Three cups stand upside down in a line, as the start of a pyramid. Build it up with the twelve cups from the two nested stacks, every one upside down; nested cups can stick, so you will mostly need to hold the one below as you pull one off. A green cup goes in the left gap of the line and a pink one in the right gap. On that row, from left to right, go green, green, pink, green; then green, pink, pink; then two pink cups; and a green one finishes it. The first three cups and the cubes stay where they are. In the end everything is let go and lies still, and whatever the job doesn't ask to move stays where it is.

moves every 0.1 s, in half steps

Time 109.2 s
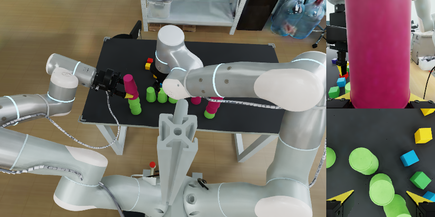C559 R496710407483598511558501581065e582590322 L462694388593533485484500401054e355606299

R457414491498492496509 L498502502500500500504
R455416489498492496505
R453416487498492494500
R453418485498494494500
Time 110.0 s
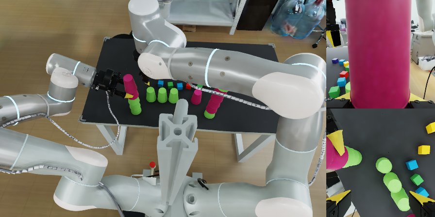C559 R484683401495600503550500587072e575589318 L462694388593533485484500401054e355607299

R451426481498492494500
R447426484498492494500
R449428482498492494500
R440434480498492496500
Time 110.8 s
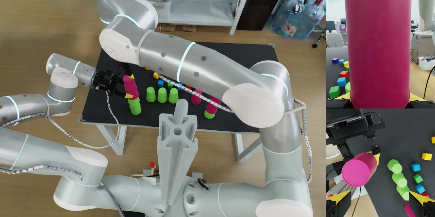C559 R469663393506600498543500590072e558595316 L462694388593533485484500401054e355607299

R467498484498496496500
R467506486
R471506484498496498500
R479502487
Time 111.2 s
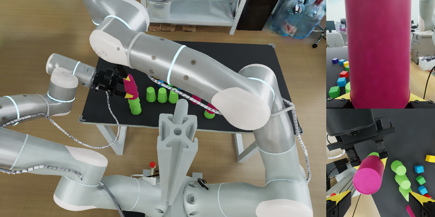C559 R464663391508600496541500591072e552598316 L462694388593533485484500401054e355607299

R481502491
R485502489500498498500
R485500489
R483500489
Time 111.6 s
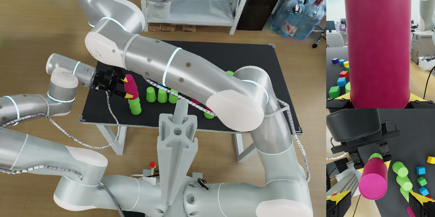C559 R462664390509600496540500592072e550600316 L462694388593533485484500401054e355607299

R485500491498498500500
R491500493
R494500496
R498500496
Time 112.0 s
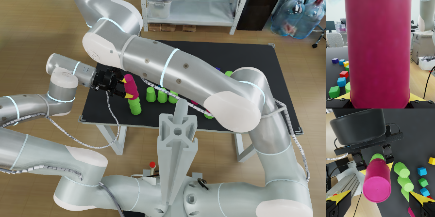C559 R461664389509600496539500592072e548601316 L462694388593533485484500401054e355607299

R498498496
R498498498
hold
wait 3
R500516498
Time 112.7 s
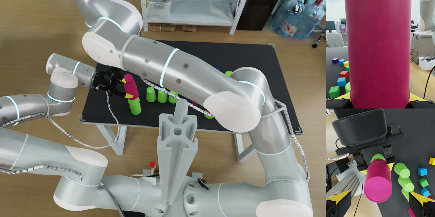C559 R460664389508600496539501592072e548601316 L462694388593533485484500401054e355607299

R498530498
R502550496500500496500
R504562496
R506548498
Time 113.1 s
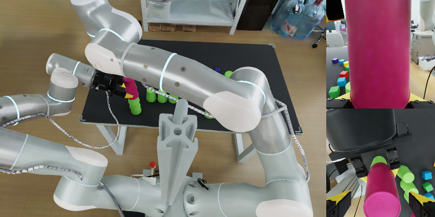C559 R459673388509599496539501592072e548601317 L462694388593533485484500401054e355607299

R510528499
R504504504500502500469
R502498504500502500469
R502496504502502500481
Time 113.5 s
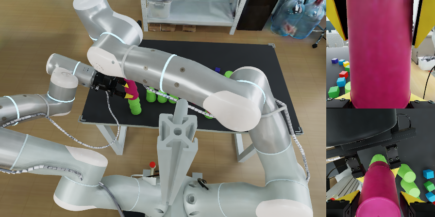C559 R460675388510599495539501592048e549601317 L462694388593533484484500401054e355607299

R500496500502500500493
R500484500500500500493
R500474500500500500493
R496442502
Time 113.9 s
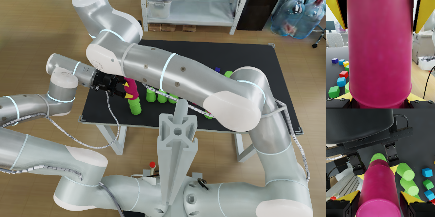C559 R461672388511599495540501592048e548601317 L462694388593533485484500401054e355607299

R496416500
R490436505
R486470505
hold
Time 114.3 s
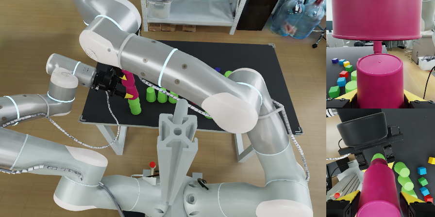C559 R460662388510599495540500592048e547602316 L462694388593533485484500401054e355607299

R500506498
hold
hold
hold
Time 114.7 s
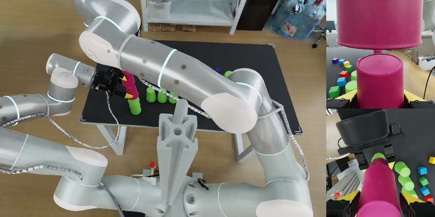C559 R460663388510599495539500592048e547602316 L462694388593533485484500401054e355607299

hold
R525500508 L500498500500500500514
R549500513 L500498500500500500507
R571502517 L502498500500500500526
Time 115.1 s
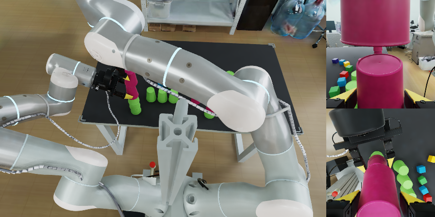C559 R465663389510599496539500592048e551599316 L462694388593533485484500401067e355607299

R582504522 L500500500500500500522
R580508521 L500500498500500500513
R577516519498502496490 L500514498
R577522519 L500528498
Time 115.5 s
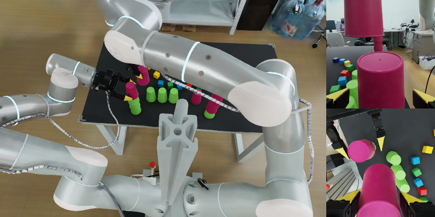C559 R477665392510599496539500592048e561593316 L462695388593534485484500401084e355607299

R570524519498500498504 L502532496
R571530517 L502544496
R571534517498502500490 L502556494
R569536515 L502556494498498498500e478540524
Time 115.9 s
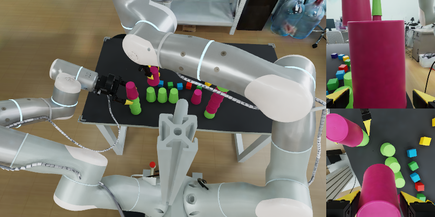C559 R490671396511599495539500592048e572589317 L462704388593535486484500401084e350613303

R571538517498502498504 L502532496e489522513
R571540517 L504510496
R567538513498502498490 L506500498
R567538513 L504500498
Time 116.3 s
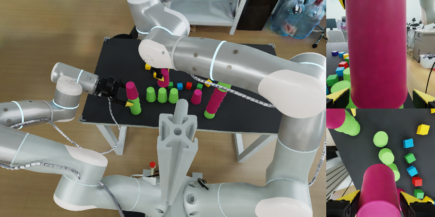C559 R501678399511599495539500592048e580588318 L462707388593534486485500401084e349616304

R569540515498500498504
R567540515
R567542515496502498490
R569542515
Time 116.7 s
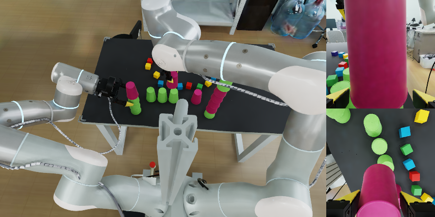C559 R511684401512599495538500593048e586587319 L462707388593534486485500401084e349616304

R565540516498502498504
R561546512
R557554512498502498490
R557554508
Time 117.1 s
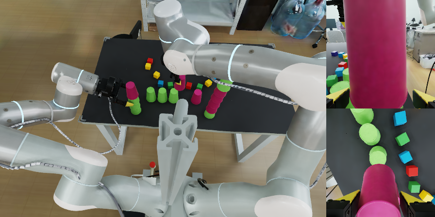C559 R521693405512599495538500592048e591588321 L462707388593534486485500401084e349616304

R549562507498502498504
R541570507
R536568501496502498490
R528574500
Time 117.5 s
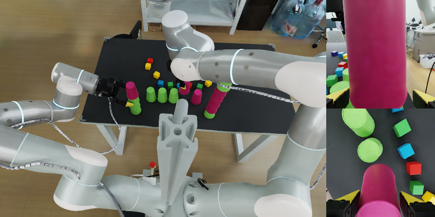C559 R528705406512599494539501592048e593590324 L462707388593534486485500401084e349616304

R516574501498500496504
R514572497
R512550495498500496490
R510540497
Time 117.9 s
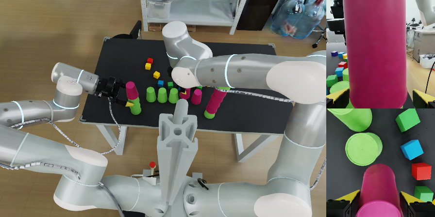C559 R530716406514599494538501592048e591592327 L462707388593534486485500401084e349616304

R504536500498502500504
R506536498
R508532497498502498490
R506528498
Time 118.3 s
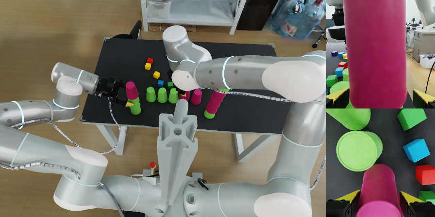C559 R530721406514599493539501592048e590594329 L462707388593534486485500401084e349616304

R504522500500500500504
R506518500 Le508492501
R508516499498500498490 Le508492501
R506516500
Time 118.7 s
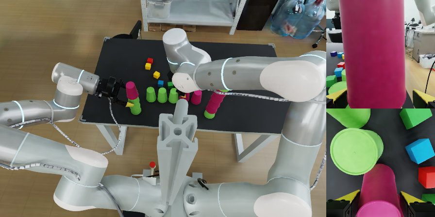C559 R530724406514599493539501592048e589595330 L462707387593534485485500401084e350615305

R504516502500502500504
R502512502
R506510500500500498490
R506506500
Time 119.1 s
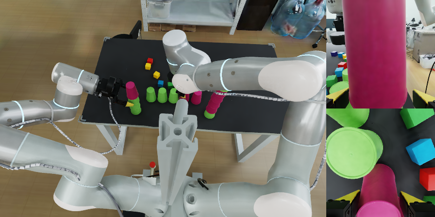C559 R530726406514599493539501592048e589595330 L462707388593534486485500401084e350615305

R504504500498500500504
R504504500
R504502500500502500490
hold
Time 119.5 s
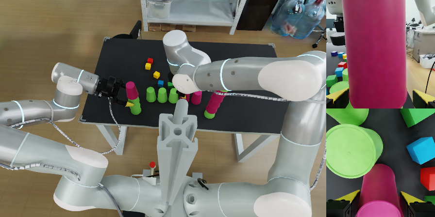C559 R530726406514599493539501592048e589595331 L462707388593534486485500401084e350615304

R502500500500500500504
hold
R500500500500500500490
R498500502500500500518 L500500500500500500486
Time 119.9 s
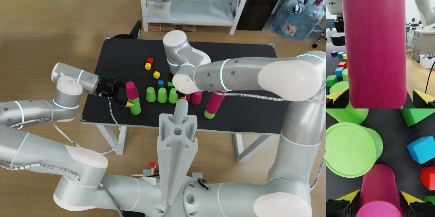C559 R531726406514599493539501592050e589595330 L462707388593534486485500401081e350615305

R498500502500500500518 L500500502500500500486
R500470500500500500512 L500500502500500500469
R500444500 L502500500500502500476
R480422503502500504500 L502500498500502500487
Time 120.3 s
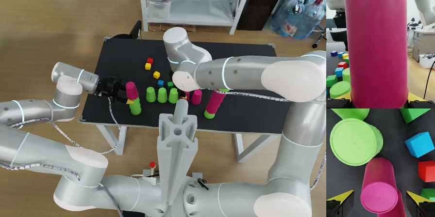C559 R531721406515599492540502592064e590594329 L462707388593534485484500401054e350615305

R464418501505500508500 L502500500500500500494
R464430497505498508500 L500500500500500500494
R455442493505498508508 L500500500500500500494
R445448490505500508508 L502500500500500500504
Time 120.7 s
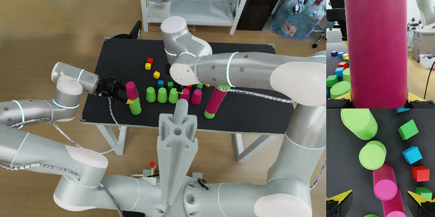C559 R526710405511599494539502592068e592591325 L462707388593534485485500401054e350615305

R437448486505500508500 L502500498
R433450485505498508500
R433452485505498508500
R433454485504498506500
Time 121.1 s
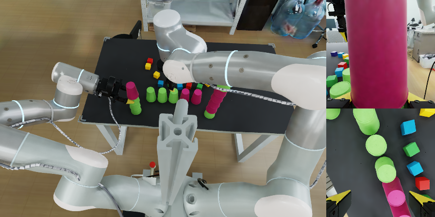C559 R513700402505600496540501592072e589589322 L462707388593534485485500401054e350615305

R433456483504498506500
R429456483503498508500
R431458483503500508500
R431458485504500506500
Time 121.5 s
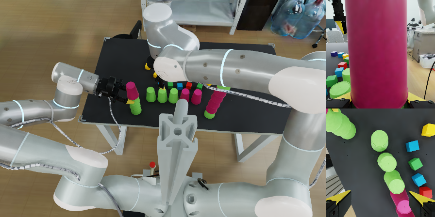C559 R501692399501600498540501592072e586588319 L462707388593534485485500401054e350615305

R431460483504498506500
R429460481505498508500
R430464481502498506500
R429466481502498506500
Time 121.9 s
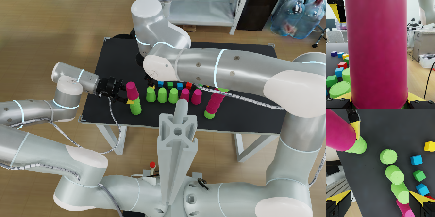C559 R490685396497600500540501592072e582587318 L462707388593534485485500401054e350615305

R427468481505500508500
R424474479505500508500
R424478479502498506500
R430484481502498506500
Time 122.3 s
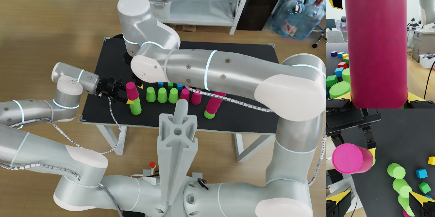C559 R475679393492600503540501592072e575588316 L462707388593534485485500401054e350615305

R451490485
R459496487
R461498489500500502500
R463500489502498504500
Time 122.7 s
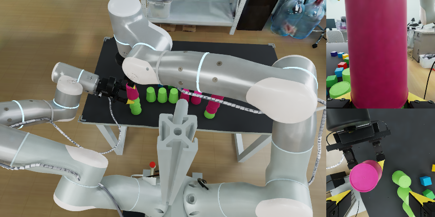C559 R467678391490599504540501592072e571589316 L462707388593534485485500401054e350615305

R469500490
R475502490
R479502493
R481502493
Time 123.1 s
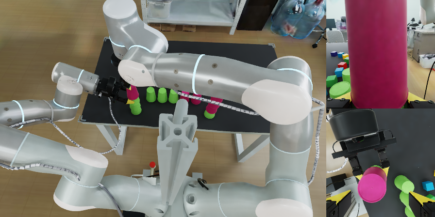C559 R463678390489599505539500592072e568590315 L462707388593534485485500401054e350615305

R483500493500500502500 Le508492501
R485500493 Le508492501
R485500493
R485502493
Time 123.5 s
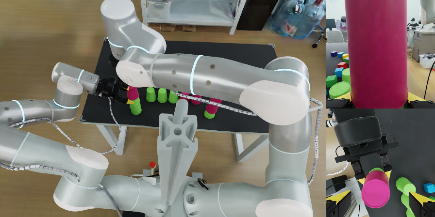C559 R461678389488599505539500592072e567590315 L462707388593534485485500401054e351614305

R490502495
R494502496
R498502496
R498500496
